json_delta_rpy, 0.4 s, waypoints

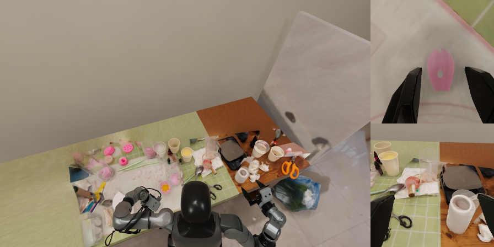R 176 -268 236, 87 42 -24, 43 -90 -2, 82. L 105 240 12, -20 -34 -92, -88 48 1, 45. Camera -110 37 1085, 62 3 -78, 4 -100 -1

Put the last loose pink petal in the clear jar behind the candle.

{"left": {"position": {"x": 0.8, "y": -1.5, "z": -1.3}, "rotation": {"roll": -0.4, "pitch": -0.2, "yaw": 0.2}, "grip": 0.33}}
